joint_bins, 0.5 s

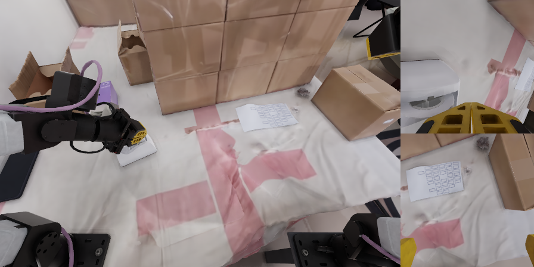R joints -12 78 99 -83 -6 -10, 280 -355 306, 48 0 -88, -1 -100 0, 94. L joints -16 71 31 -12 22 -65, 274 169 78, 46 -51 -73, 48 -55 69, 0. Camera -16 1 462, 60 0 -80, 0 -100 0

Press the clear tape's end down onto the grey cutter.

128 128 128 128 128 128 255 118 134 156 107 121 120 0
